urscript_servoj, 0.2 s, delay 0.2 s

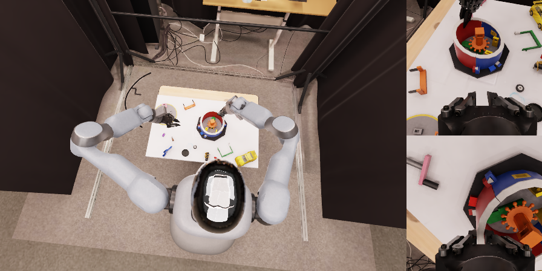R joints 20 73 -91 58 -99 28 17, 610 -20 83, 21 35 -91, -85 53 1, 14. L joints -41 -30 110 -90 -60 3 33, 469 233 170, 18 -54 -82, -95 -31 0, 21. Camera -1 42 1400, 31 2 -95, 10 -99 1
servoj([0.3431, 1.2712, -1.5960, 1.0114, -1.7214, 0.4972, 0.3024]) # right
rq_move(221) # right
servoj([-0.7134, -0.5217, 1.9163, -1.5717, -1.0489, 0.0586, 0.5707]) # left
rq_move(203) # left

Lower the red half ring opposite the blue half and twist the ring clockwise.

servoj([0.3221, 1.2190, -1.5426, 1.0965, -1.6199, 0.5481, 0.1348]) # right
rq_move(255) # right
rq_move(201) # left
